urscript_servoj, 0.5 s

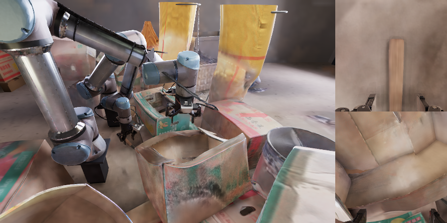R joints -81 -88 -120 -61 101 -75, 448 -260 361, 1 20 -98, -100 9 1, 88. L joints -123 -138 -156 24 91 19, 138 2 32, 0 0 -100, 79 62 0, 60. Camera 328 -871 803, 7 85 -53, 100 -9 0
servoj([-1.4076, -1.5273, -2.0889, -1.0582, 1.7590, -1.3061]) # right
rq_move(0) # right
servoj([-2.1536, -2.4100, -2.7283, 0.4184, 1.5797, 0.3361]) # left
rq_move(80) # left

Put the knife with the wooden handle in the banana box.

servoj([-2.1589, -2.4935, -2.7054, 0.4785, 1.5797, 0.3258]) # left
rq_move(149) # left
